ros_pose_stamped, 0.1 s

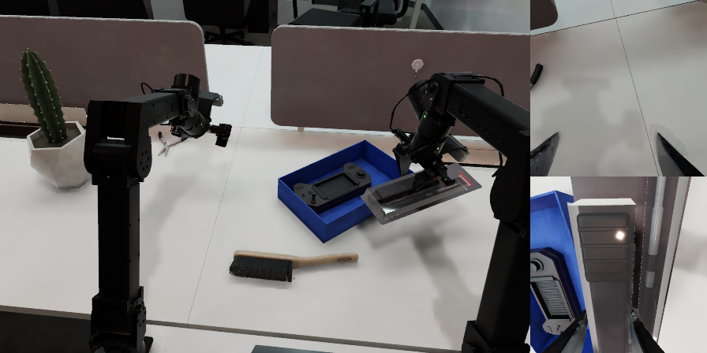R 381 -227 147, 13 4 -99, -86 -49 -13, 39. L 556 272 102, 60 -14 -79, -24 -97 -1, 86. Camera -276 26 698, 75 8 -65, 11 -99 0
right_pose: {position: {x: 0.3812, y: -0.2273, z: 0.1470}, orientation: {x: -0.862, y: 0.503, z: -0.046, w: 0.047}}
right_gripper: {position: 0.0389}
left_pose: {position: {x: 0.5556, y: 0.2716, z: 0.1021}, orientation: {x: 0.939, y: -0.115, z: 0.324, w: 0.034}}
left_gripper: {position: 0.0864}

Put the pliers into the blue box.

right_pose: {position: {x: 0.3930, y: -0.2014, z: 0.1449}, orientation: {x: -0.869, y: 0.487, z: -0.052, w: 0.075}}
right_gripper: {position: 0.0000}
left_pose: {position: {x: 0.5674, y: 0.3058, z: 0.1064}, orientation: {x: 0.938, y: -0.079, z: 0.337, w: 0.023}}
left_gripper: {position: 0.0878}
